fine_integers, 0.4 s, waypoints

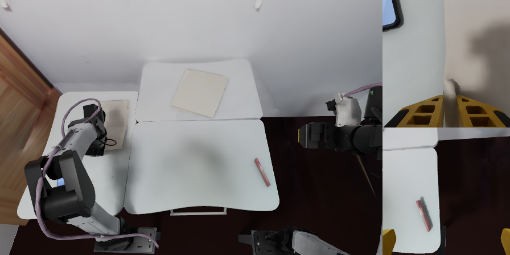R 274 -317 304, 48 -1 -88, 0 -100 1, 94. L 316 447 48, 0 45 -89, 100 5 3, 9. Camera 29 35 802, 47 2 -88, 3 -100 -1
27387,-31672,30440,30378,68,7753,9400,31605,44667,4802,-19101,-20192,-4862,854

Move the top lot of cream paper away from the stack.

27394,-31671,30460,30375,73,7768,9400,30573,45524,2862,-19327,-20074,-4253,0
